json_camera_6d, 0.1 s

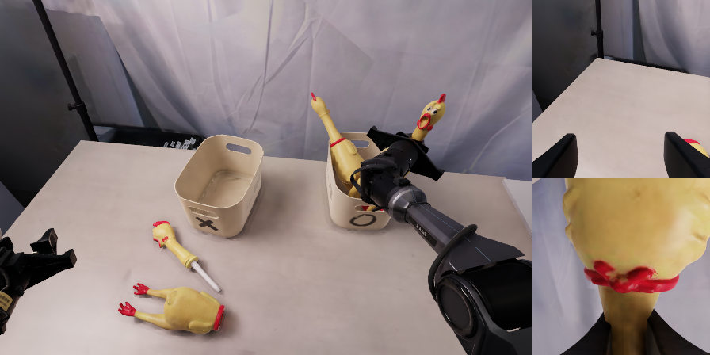R 322 -77 704, 60 -38 70, -74 -60 31, 18. L -374 101 505, -26 -40 88, 96 -18 20, 58. Camera 727, 0 -68 -73
{"right": {"position": [0.322, -0.077, 0.704], "rotation": [-0.298, 0.706, 0.642, -0.741, -0.595, 0.311], "gripper": 0.018}, "left": {"position": [-0.374, 0.101, 0.505], "rotation": [-0.073, -0.898, -0.433, 0.963, -0.176, 0.202], "gripper": 0.058}}

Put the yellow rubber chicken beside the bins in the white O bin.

{"right": {"position": [0.328, -0.063, 0.709], "rotation": [-0.318, 0.688, 0.653, -0.698, -0.636, 0.330], "gripper": 0.000}, "left": {"position": [-0.374, 0.101, 0.505], "rotation": [-0.073, -0.898, -0.433, 0.963, -0.176, 0.202], "gripper": 0.058}}
